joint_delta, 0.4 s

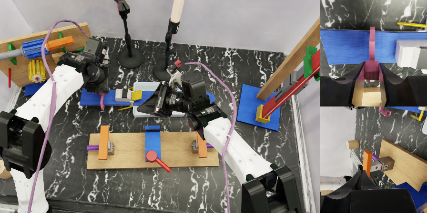R joints 27 105 76 -1 -42 52, 365 36 197, 26 89 -38, 17 -43 -89, 0. L joints -13 124 108 -53 -6 -15, 463 203 95, 37 2 -93, 4 -100 0, 20. Camera 57 -41 893, 41 3 -91, 10 -100 1

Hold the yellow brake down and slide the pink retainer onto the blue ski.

R507570587417623540500 L482517544472490472480
